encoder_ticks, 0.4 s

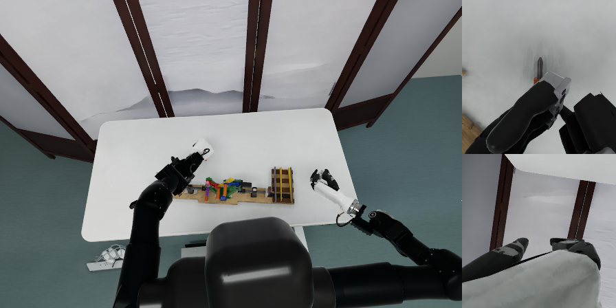R joints 12 -81 34 101 144 -18 -41, 391 -347 219, 94 -18 -29, 13 97 -18, 26, tips -18 139 186, -14 181 189, -25 143 149, -46 148 144, -68 151 138. L joints -85 -5 55 -36 65 8 -1, 568 102 34, -1 1 -100, 76 -65 -1, 12, tips 45 123 189, 46 177 195, 49 130 149, 69 135 140, 89 138 130. Camera -7 12 1143, 47 -3 -88, -7 -100 0
2182,1123,2431,3192,3681,1838,1577,26,-18,139,186,-14,181,189,-25,143,149,-46,148,144,-68,151,138,1081,1989,2668,1641,2788,2133,2038,12,45,123,189,46,177,195,49,130,149,69,135,140,89,138,130

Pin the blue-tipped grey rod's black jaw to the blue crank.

2182,1123,2431,3192,3681,1838,1577,27,-18,140,185,-14,180,189,-25,143,149,-46,148,144,-68,151,138,1076,2006,2625,1631,2830,2119,2046,0,45,123,189,46,177,195,49,130,149,69,135,140,89,138,130
